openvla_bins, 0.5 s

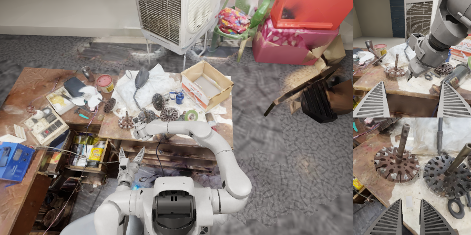R -261 96 1393, -26 6 96, 85 -47 25, 39. L -260 189 1186, 0 -61 79, 100 -3 -2, 119. Camera 1311, -1 -50 -87

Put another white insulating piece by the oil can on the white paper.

128 128 128 128 128 128 84 128 128 128 128 128 128 252
